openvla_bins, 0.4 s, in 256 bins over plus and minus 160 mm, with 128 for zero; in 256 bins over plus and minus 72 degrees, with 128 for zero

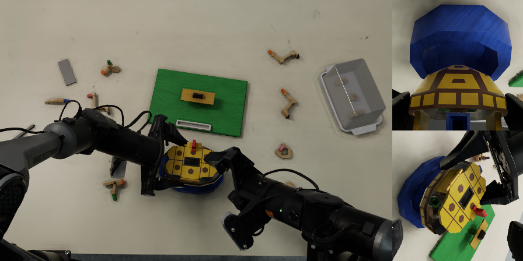R 50 89 731, -59 -17 79, -45 -75 -49, 99. L -34 70 822, 71 32 63, 13 -94 33, 84. Camera 865, -1 -33 -94

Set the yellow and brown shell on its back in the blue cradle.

128 128 128 128 128 128 254 128 129 129 128 128 128 189
